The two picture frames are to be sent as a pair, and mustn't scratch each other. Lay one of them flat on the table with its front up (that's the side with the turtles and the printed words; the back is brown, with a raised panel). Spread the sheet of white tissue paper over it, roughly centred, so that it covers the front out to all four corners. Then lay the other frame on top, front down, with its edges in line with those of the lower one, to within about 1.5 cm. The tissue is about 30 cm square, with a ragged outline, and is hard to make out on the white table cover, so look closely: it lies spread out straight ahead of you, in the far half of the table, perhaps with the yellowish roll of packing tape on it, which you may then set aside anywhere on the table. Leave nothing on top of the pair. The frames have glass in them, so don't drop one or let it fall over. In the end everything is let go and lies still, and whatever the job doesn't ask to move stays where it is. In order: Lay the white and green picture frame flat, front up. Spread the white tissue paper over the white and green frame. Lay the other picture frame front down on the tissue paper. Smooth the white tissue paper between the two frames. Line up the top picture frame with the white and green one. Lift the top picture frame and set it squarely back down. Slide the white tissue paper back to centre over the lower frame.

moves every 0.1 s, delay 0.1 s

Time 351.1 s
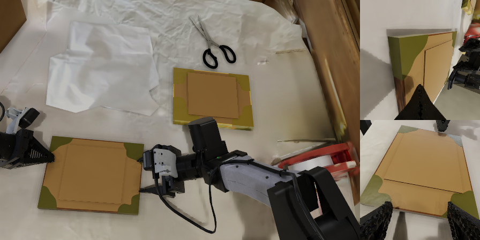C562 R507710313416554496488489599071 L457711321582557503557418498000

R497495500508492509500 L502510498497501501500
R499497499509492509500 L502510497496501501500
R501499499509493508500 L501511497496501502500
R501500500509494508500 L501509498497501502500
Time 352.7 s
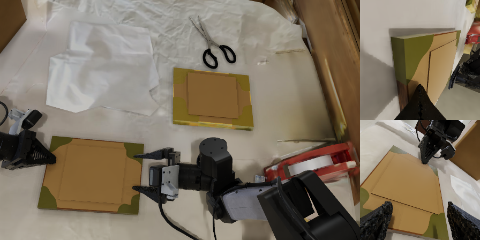C562 R503702313406529515499452588071 L457714321582558501558418499000

R496493512500524506500
R499496513497525506500 L497501500499499501500
R502501513494526505500 L495503500500498502500
R505506514491527504500 L492505501500498504500
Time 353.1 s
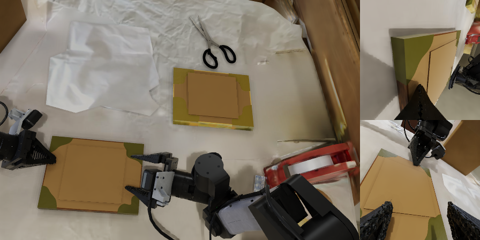C562 R501700313408525528513451586071 L457714321582558501558418499000

R507509514490527504500 L490506502500497505500
R509511514491526502500 L487508503500497507500
R512512514492525501500 L483511504500496509500
R516508512497521501500 L484511503500496508500
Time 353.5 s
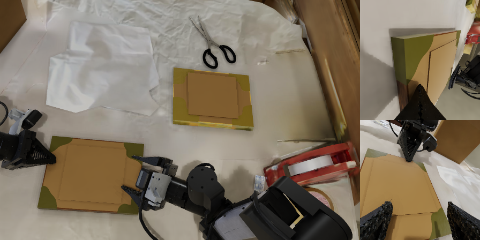C562 R500702314413527542528458586071 L457714321582558501558419499000

R520505509501516501500 L484510503500496508500
R517503508507511498500 L484510503500496508500
R513501508511507495500 L485510503500496508500
R510499508514505493500 L484510503500496508500
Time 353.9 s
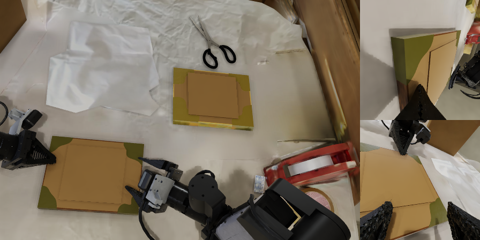C562 R503703314417528549535457583071 L457714321582558501558419499000

R510499508516504492500 L484510503500496508500
R509499507517503492500 L485510503500497508500
R509497507517502492500 L487510502500497508500
R508497507517500492500 L488510502500498508500
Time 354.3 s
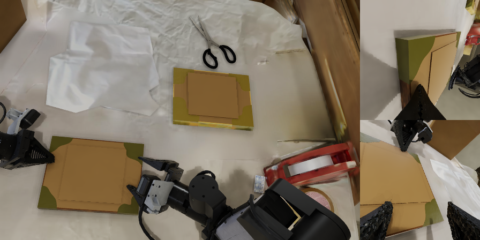C562 R504703315418528550529445578071 L457714321581558502558419499000

R507497506517498491500 L489510502500498508500
R506496505518497491500 L489510502500498508500
R503495503518495491500 L489510502500498508500
R501495502517494491500 L489510502500498508500
